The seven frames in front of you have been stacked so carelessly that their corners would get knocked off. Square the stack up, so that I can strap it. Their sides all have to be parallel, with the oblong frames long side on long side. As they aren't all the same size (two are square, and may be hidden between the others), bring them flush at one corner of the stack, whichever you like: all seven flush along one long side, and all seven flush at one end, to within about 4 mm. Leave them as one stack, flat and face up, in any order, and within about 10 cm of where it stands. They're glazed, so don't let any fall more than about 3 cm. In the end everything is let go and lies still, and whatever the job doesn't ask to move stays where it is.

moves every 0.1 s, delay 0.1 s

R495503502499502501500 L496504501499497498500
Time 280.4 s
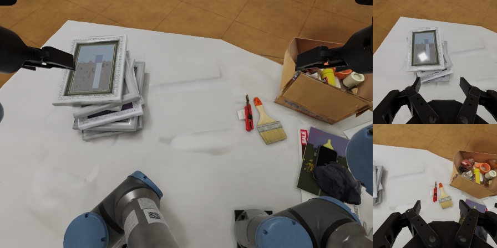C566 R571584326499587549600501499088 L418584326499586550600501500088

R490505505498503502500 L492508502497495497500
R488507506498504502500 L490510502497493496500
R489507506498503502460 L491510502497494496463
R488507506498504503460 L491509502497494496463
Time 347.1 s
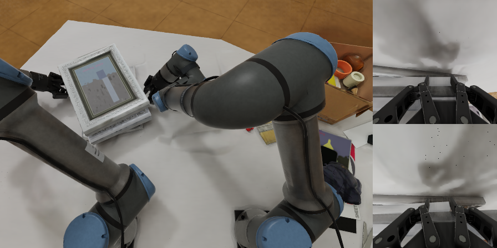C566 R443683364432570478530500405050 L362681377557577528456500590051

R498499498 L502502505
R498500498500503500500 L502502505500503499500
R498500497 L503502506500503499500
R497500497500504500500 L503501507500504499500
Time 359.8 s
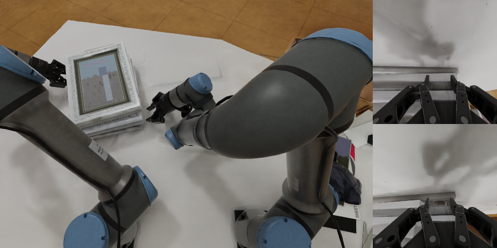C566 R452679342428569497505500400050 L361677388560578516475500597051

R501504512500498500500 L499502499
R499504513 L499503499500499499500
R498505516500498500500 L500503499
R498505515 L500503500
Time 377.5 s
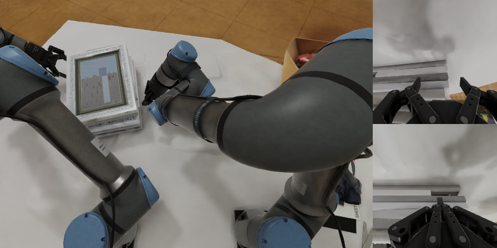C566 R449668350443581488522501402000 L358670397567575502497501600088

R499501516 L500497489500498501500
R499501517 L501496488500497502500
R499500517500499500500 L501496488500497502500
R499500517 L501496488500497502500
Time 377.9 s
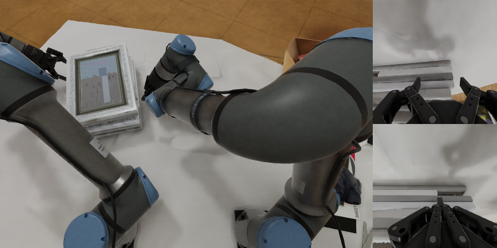C566 R448667356443581487523501403000 L358670393566575503494501600088

R499500517 L500497487500497501500
R499501513 L500497489
R499501513499499499500 L501497489500497501500
R498501513 L503497488500497502500
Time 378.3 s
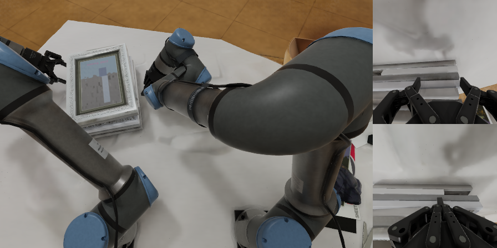C566 R447666361443581487524501403000 L359669389565576505491501600088

R498500516 L504496485500496502500
R498501515 L504496485500497502500
R498501515 L504496484500497502500
R498501515500499500500 L504497485500497502500
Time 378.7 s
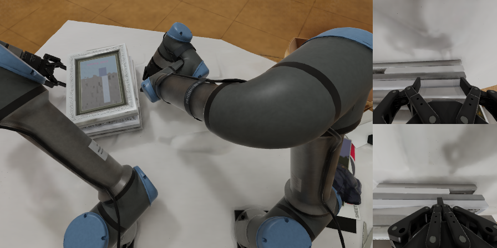C566 R446666366444581486525500403000 L360669384563578508486501599088

R499501513 L503497487500497502500
R498501513 L504497488500497502500
R497501513 L505497487500497502500
R496501514500499499500 L506497485500496501500
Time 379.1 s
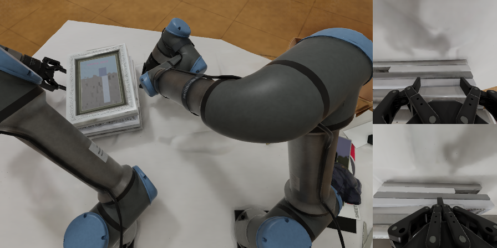C566 R444665371444581485526501403000 L362668379561579510483501598088

R497501514 L506497485500496501500
R497501514 L506496485500496502500
R499502510 L504497491
R498502509 L504497491500498501500
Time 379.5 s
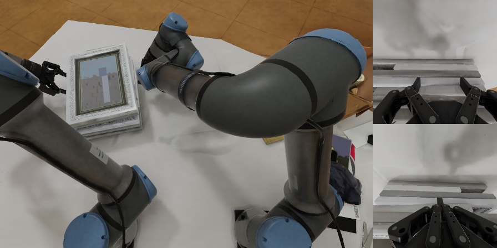C566 R442664375444582485527501404000 L365668373559580512478501598088

R497501509 L504498492500498501500
R496501511 L506497489500497501500
R497501510499499499500 L505497491500497502500
R498502509 L505498491
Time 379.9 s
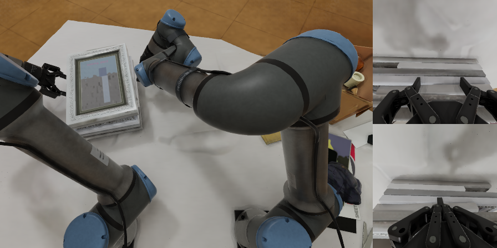C566 R440664378444582485527501404000 L366667370557581514475501597088

R497502508 L505498494500498501500
R496502506 L505498495
R496502505 L505498496500498501500
R496502503 L505498496
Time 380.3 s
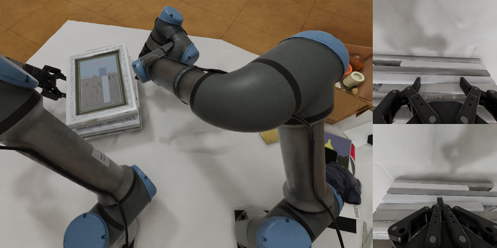C566 R439664381445582484528500404000 L369667368556581515473501596088

R498503502 L503498498
R498503501 L503498500
R498503500 L503498501
R498502499 L503498501
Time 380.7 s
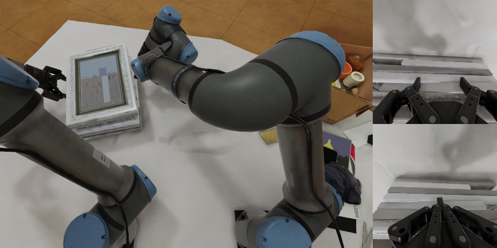C566 R437664382445582484528500404000 L370667367556582516472501596088

R499501499 L502497501
R499501500 L502497501
R499500500 L502496501
R500500500 L501497502
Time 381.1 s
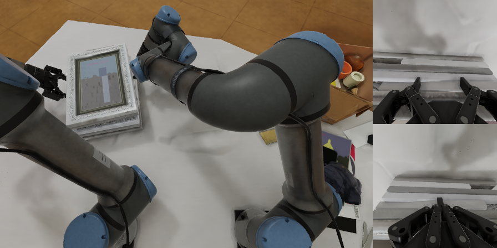C566 R437663381445582484528500404000 L370667367556582516472500596088

R500501498500501500500 L500498503500501500500
L500498503
R500500498500502500500 L500499502500502500500
L501500502
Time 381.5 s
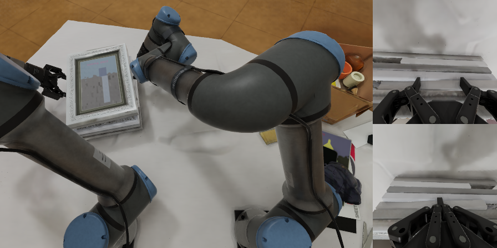C566 R437664381445582485527500404000 L370666368556582515473500596088

R500500498500502500500 L501500503500502500500
R499500498 L501500503
R499500497500502500500 L501499503500503500500
R499500497 L501499503
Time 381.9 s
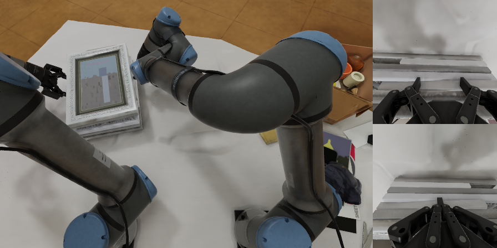C566 R437663381444582486525500403000 L370666368556582514475500597088

R499500497500502500500 L501499503
R499500497 L501500503500502500500
R499500497500502500500 L501500503
R499500497 L501500503500503500500
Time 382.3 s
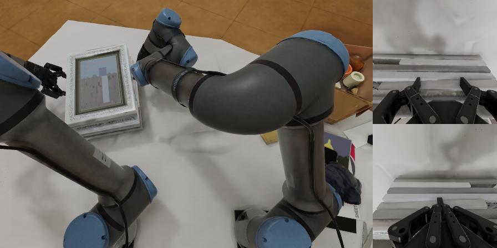C566 R437663380444582488522500403000 L370666369556582513477500597088

R499500497500502500500 L501500503
R499500497 L501500503
R499500498 L502500502
L502499502
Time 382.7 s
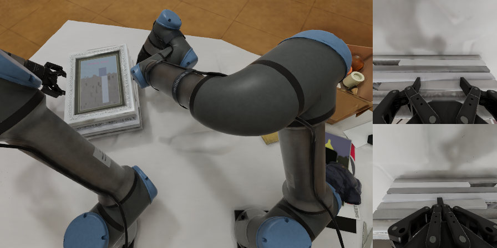C566 R437663379444582489520501402000 L369666370556582512479500598088

L502499501
L502499501
L502500501
L502500501
L502500501
L502500501
R499500498499501500500 L502500502500502500500
R499500497 L501499503
R499500496500502500500 L501499503500503499500
R498500497 L502500502
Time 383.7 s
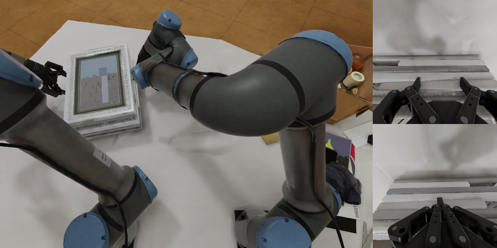C566 R437663379444582489519500402000 L369666371556582511480500598088

R498500497500502500500 L502500502500502500500
R498500497 L502500503500502500500
R498500496500502500500 L502500503
R498500497 L502500503
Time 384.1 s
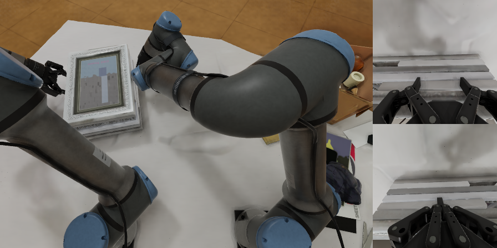C566 R437663378444582491517500401000 L369666371556582510482500598088

R498500498 L502499502
R498500499 L503499501
L503499501
L503500501
L503500501
L503500501
L503500501
L503500501
R499500498 L503500501500502500500
R499500498 L503500501
R499500498 L503500501
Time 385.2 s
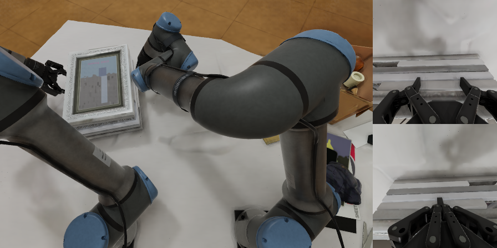C566 R437663378444582491516500401000 L369666372556582509484500599088

R498500498 L503500501
R498500498 L503500501
R498500498 L503500501
R498500498 L503500501
R498500498 L503500501
R498500499 L503500501
R498500499 L503500501
R500500499 L501500500
R502500499 L499500500
R505499501 L496499499
R509499504 L493498498
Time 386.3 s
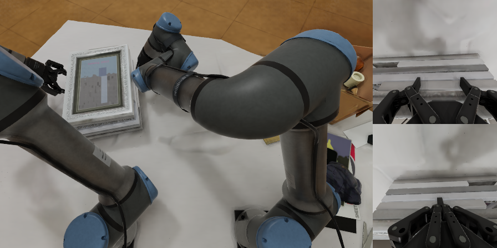C566 R437663377444582491516500401000 L369666372557582509485500599088

R508497508 L493496497500499501500
R505495510 L495494497
R499491514500499499500 L500491496
R497492516 L504488496500499501500
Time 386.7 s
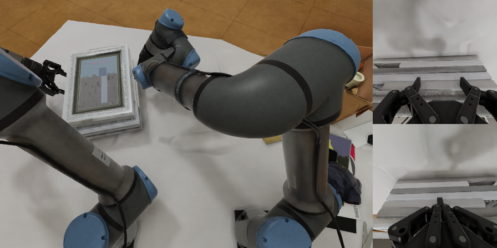C566 R439661380443582491516501401000 L367665371556582509484500599088

R495492516 L506488497
R496495513500499499500 L505489498500498501500
R497498508 L505493499
R498501503 L505495500
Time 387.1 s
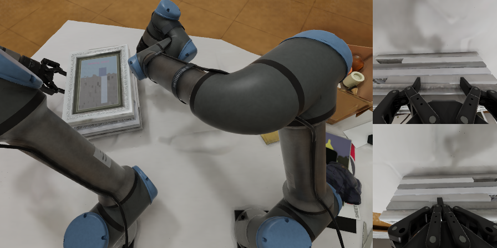C566 R436658385444582490518501402000 L368661370555583510482500598088

R500503501 L503498501
R500502500 L502498501
R500502500 L502498501
R499501500 L502497501
R499500500 L502496501
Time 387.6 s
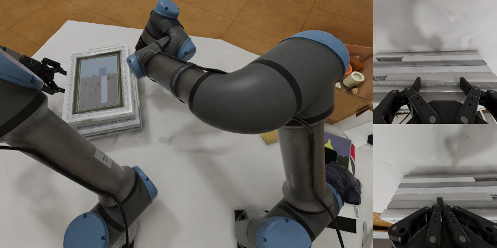C566 R436657385445583490518501402000 L369661370555583510482500598088

L502497499
R500501501499499499500 L502497498
L501498498500499500500
L501498498
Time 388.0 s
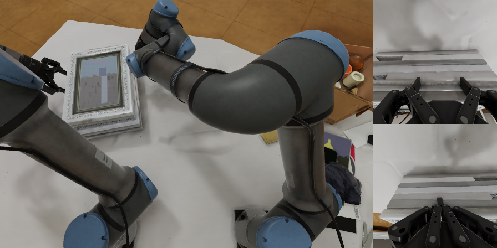C566 R435657385445583490519500402000 L370660370555583510482500598088

R500502500500499500500 L502499498500498500500
L502499498
L502499498
R500502500500499500500 L502499498500499499500
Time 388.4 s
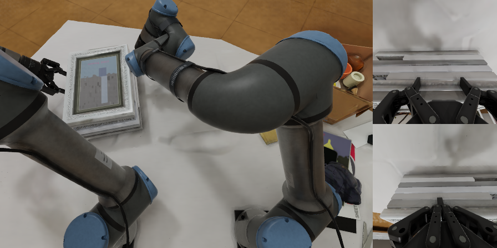C566 R435657385445583489520500402000 L370660369555583511480500598088

L502499498
L502498499
L502498500
L502498500
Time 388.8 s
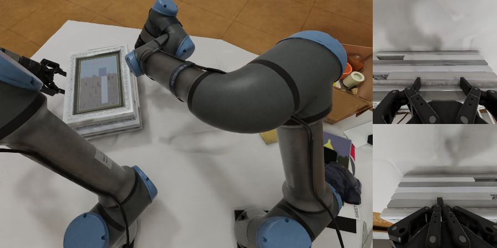C566 R435657385445583489521501402000 L370660368555583512479500598088

L502498500
L502498500
L502498500
L502499500
L502499500
R500502501499499500500 L502498500500499500500
R500502502 L502498499
R500502502 L502498499
L502499500
L502499500
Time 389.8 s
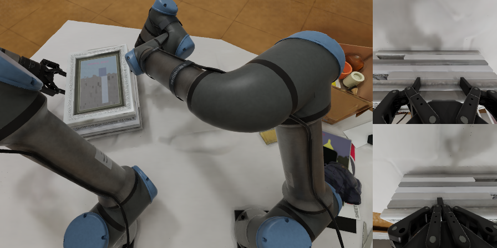C566 R435657386445583488522500402000 L370660368555583512479500598088

hold
L502499500
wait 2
L502499500
R502501500 L500499500
R504501501 L498499500
R508500501 L494498499
R512499501 L491497499500499501500
R510499501500499499500 L492497499
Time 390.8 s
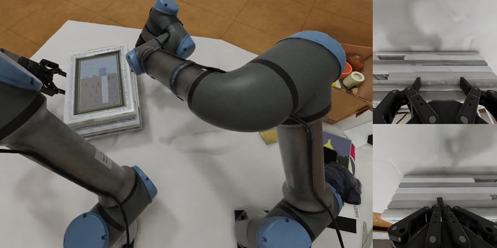C566 R436657386445583488522500402000 L369660368555583512478500598088

R506495499 L497494500
R503492497 L500489501
R501488495 L503486502
R498488493500500498500 L505486504500500501500
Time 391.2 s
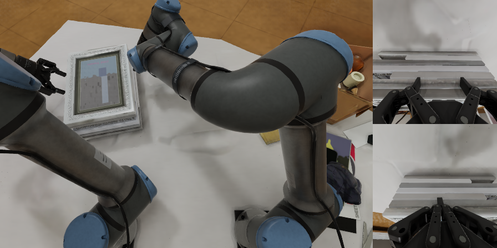C566 R438655385446583487523500403000 L368658368554583512478500597088

R497491495 L506490504
R497495498 L505494502
R499498500 L502497501
R499499500 L502497500
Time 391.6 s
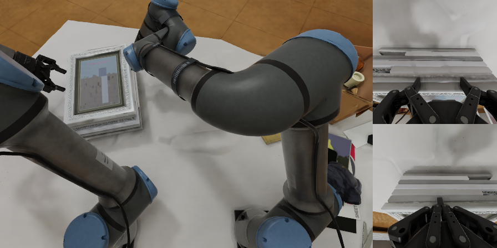C566 R437652384447584487523500403000 L370655369554583512478500597088

R499499500 L502497501
L502497501
R499499499 L503497501
L502497500
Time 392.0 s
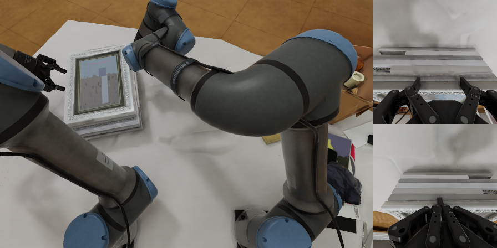C566 R436652384447584487523500403000 L370655369554583512478500597088

R500500498500501500500 L501498500
R501500498
R501500497 L500499499500501500500
R500500497
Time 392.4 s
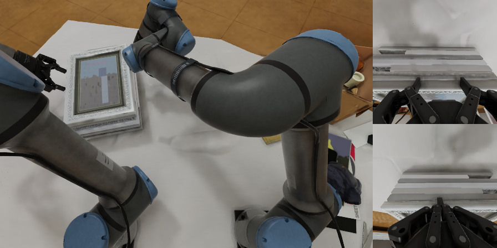C566 R436652383447584488522500403000 L370654369554584512478500597088

R500500497
R500500497500501500500 L500499499
R500500497 L500499499500501500500
R500500497
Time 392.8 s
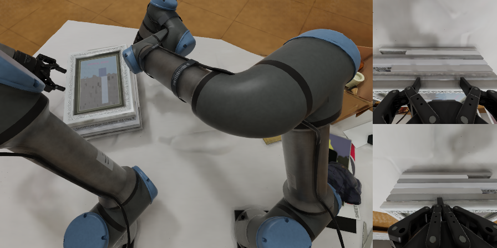C566 R436652382447584488522500402000 L370654369554584512478500598088

hold
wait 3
R500499498 L500500499
R499499497500501500500
R499500497 L500500499500501500500
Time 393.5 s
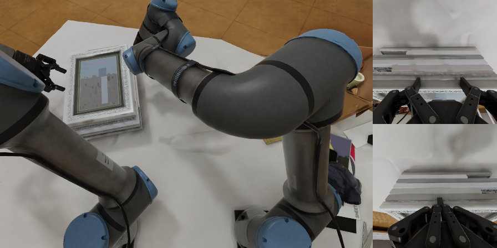C566 R436652382447584489521500402000 L370654368554584512479500598088

R499500498
R499500498
hold
hold
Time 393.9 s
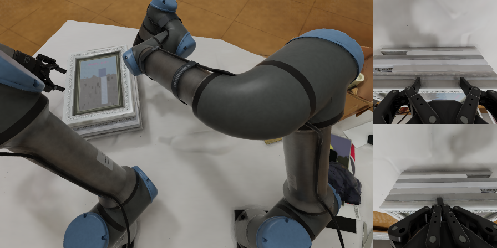C566 R436652381447584489520500402000 L370654368554584511479500598088

hold
R501500499 L498500499
R502500499 L496500499
R505497500 L493498498
R508495502 L491496498
R514487503500501500540 L487488497
R517481504500501500540 L484481497
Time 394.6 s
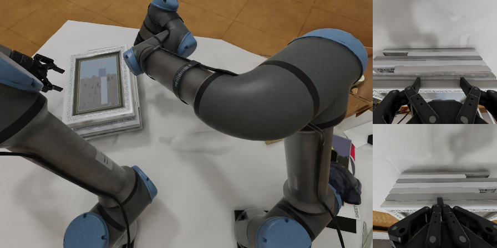C566 R438651381447584489521500402001 L368653367554583511480500598088

R523468505500501500540 L478468495
R526461506500500500540 L475461494
R529450507500500500540 L472452494
R530447507500500500540 L472448494
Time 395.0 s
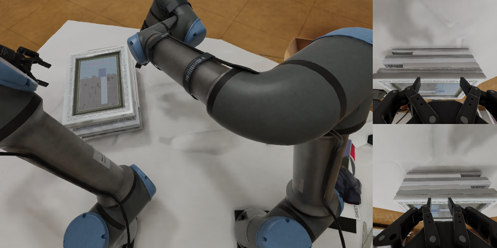C566 R445639383446584489520500402048 L360641366554583511480500598088

R526450506500500500533 L476451495
R521455505500500500520 L480456495
R511474503500500500507 L489475498
R506489502 L495490499
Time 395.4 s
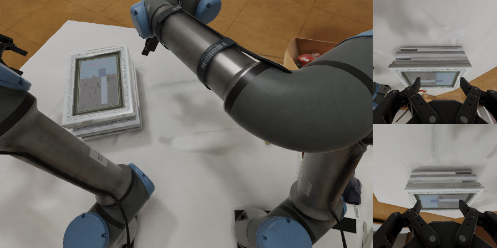C566 R454622384446584489521500402087 L352624364554584511480500598088

R502500500
R502500500
R502500500
R502500501
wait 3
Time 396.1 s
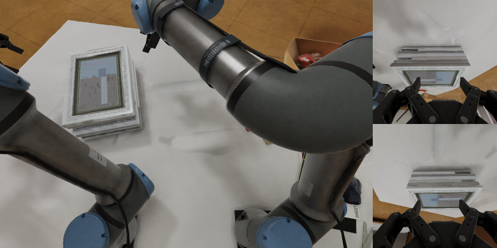C566 R454620385446584489520500402087 L352623364554584511480500598088

hold
hold
hold
hold
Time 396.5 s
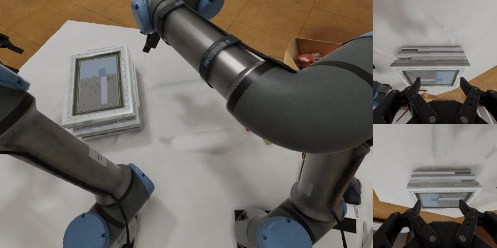C566 R455620385446584489520500402087 L351623364554584511480500598088

hold
hold
hold
hold
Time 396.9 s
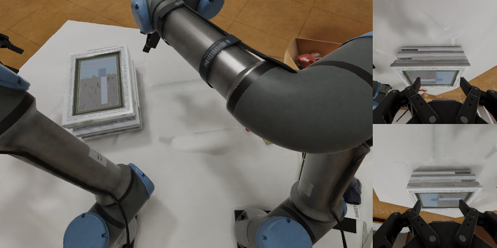C566 R455620385446584489520500402087 L351623364554584511480500598088

hold
hold
hold
hold
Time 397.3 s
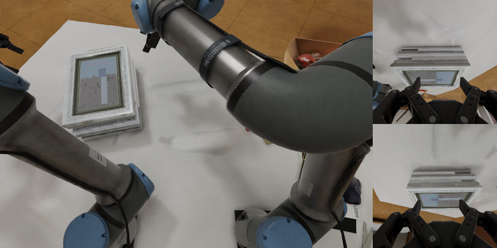C566 R455620385446584489520500402087 L351623364554584511480500598088

done
